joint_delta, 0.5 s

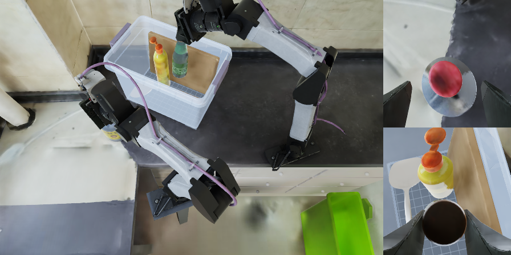R joints 38 107 119 -43 5 5, 417 75 318, 72 45 -52, 52 -86 -3, 33. L joints 28 59 50 -18 0 1, 297 385 214, 78 41 -47, 46 -89 -2, 63. Camera -168 275 895, 40 -17 -90, -35 -94 2

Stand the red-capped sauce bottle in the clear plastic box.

R507473292682491486467 L501546480546502498499
